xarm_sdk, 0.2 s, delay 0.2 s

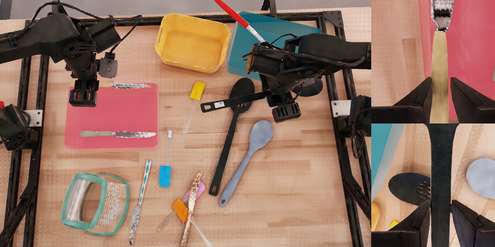R 72 -205 120, 7 13 -99, -97 -21 -10, 18. L 123 250 110, -1 1 -100, -100 7 1, 16. Camera -237 16 936, 28 -1 -96, -4 -100 0
right.set_servo_cartesian([72.1, -205.3, 119.9, -174.3, 6.2, -76.9])
right.set_gripper_position(194)
left.set_servo_cartesian([122.9, 250.4, 110.0, 179.4, 0.7, -93.8])
left.set_gripper_position(167)

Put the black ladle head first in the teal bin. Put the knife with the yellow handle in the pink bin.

right.set_servo_cartesian([192.9, -212.6, 137.1, -175.8, 12.7, -96.4])
right.set_gripper_position(0)
left.set_servo_cartesian([82.8, 243.8, 95.8, 179.4, 0.7, -92.8])
left.set_gripper_position(0)
